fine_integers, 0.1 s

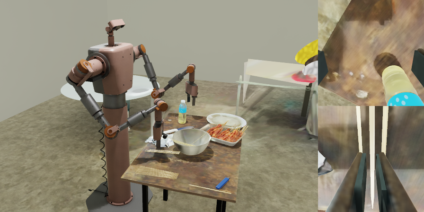R 393 -175 38, 0 0 -100, 19 -98 0, 8. L 450 426 139, 0 4 -100, 66 -75 -3, 78. Camera 947 -1676 890, -32 88 -34, 94 34 0
39342,-17475,3804,31268,2979,77,816,44968,42583,13912,-29081,-10935,-269,7792

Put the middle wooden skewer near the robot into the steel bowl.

39252,-17503,2856,31265,2966,19,724,44968,42603,13913,-29067,-10950,-243,7791
